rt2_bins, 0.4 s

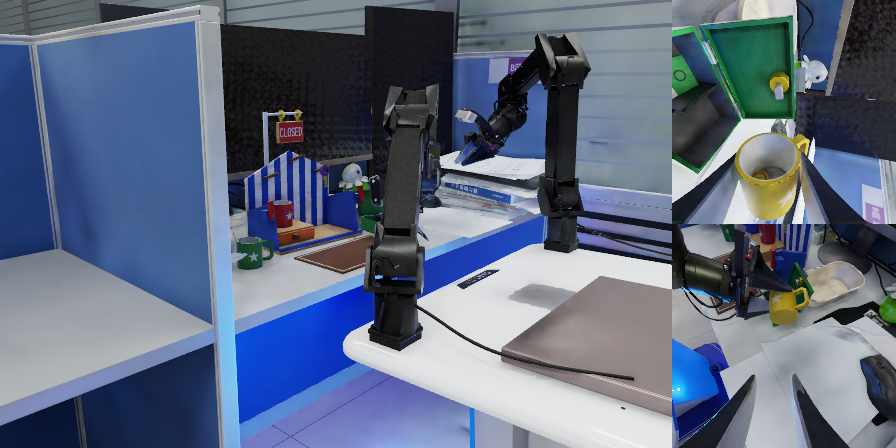R 285 -358 166, 43 66 -62, 84 -54 0, 31. L 375 -224 90, 77 -54 -34, 28 -19 94, 52. Camera -442 910 365, 65 -71 -25, -74 -68 0

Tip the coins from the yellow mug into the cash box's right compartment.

0 128 128 128 128 128 128 168 130 131 129 104 141 128 142
